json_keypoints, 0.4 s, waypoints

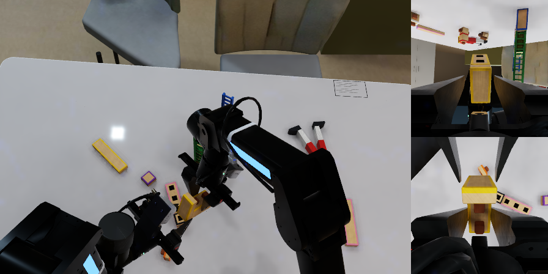R 322 -14 189, -29 25 -92, 77 64 -7, 31. L 288 26 206, 57 -71 -41, 76 65 -6, 45. Camera 6 -11 1023, 50 -2 -86, -4 -100 1
{"right": {"points": [357.2, -44.3, 300.2, 302.6, -30.5, 191.1, 342.1, 2.1, 187.6]}, "left": {"points": [219.0, 111.5, 254.3, 312.5, 47.1, 203.8, 263.3, 5.3, 207.5]}}

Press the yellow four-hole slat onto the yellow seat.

{"right": {"points": [357.2, -44.3, 300.4, 314.6, -20.5, 190.3, 330.0, -7.8, 188.9]}, "left": {"points": [215.6, 131.3, 271.8, 309.7, 72.8, 215.1, 261.8, 27.3, 221.4]}}
